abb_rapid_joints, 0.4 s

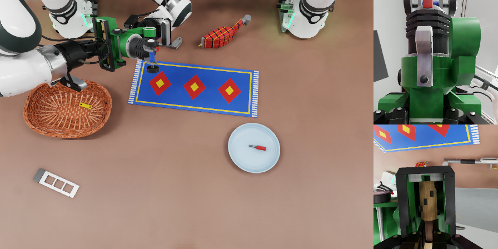R joints -27 3 40 -121 44 82 23, 325 -239 334, -67 55 -50, -46 -83 -31, 13. L joints -81 47 -1 -99 137 79 132, 316 -196 324, 75 -37 55, -60 -1 80, 41. Camera 844 27 1039, -33 -2 -94, -2 100 -2
T_ROB_R: MoveAbsJ [-26.5,3.5,39.8,-121.0,44.3,81.7,22.7], vmax, fine, tool0;
T_ROB_R: g_MoveTo 13.1;
T_ROB_L: MoveAbsJ [-81.0,47.1,-0.7,-98.9,136.7,79.5,132.0], vmax, fine, tool0;
T_ROB_L: g_MoveTo 40.6;

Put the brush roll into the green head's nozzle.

T_ROB_R: MoveAbsJ [-26.1,2.4,39.1,-122.6,45.7,82.4,21.1], vmax, fine, tool0;
T_ROB_R: g_MoveTo 0.0;
T_ROB_L: MoveAbsJ [-80.9,47.1,-0.9,-98.9,136.6,79.6,132.0], vmax, fine, tool0;
T_ROB_L: g_MoveTo 0.9;
